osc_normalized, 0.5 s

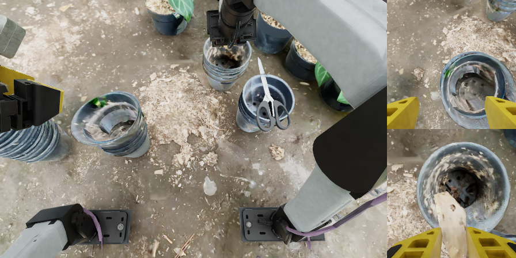R 435 -110 240, 44 -4 -90, 1 -100 6, 22. L 229 223 343, 59 -28 -76, -42 -91 0, 59. Camera 52 -20 607, 36 -1 -93, -1 -100 0

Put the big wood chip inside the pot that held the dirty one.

[0.316, -0.127, -0.204, 0.020, 0.153, 0.204, 0.66, 0.000, 0.000, 0.000, 0.000, 0.000, 0.000, -0.27]
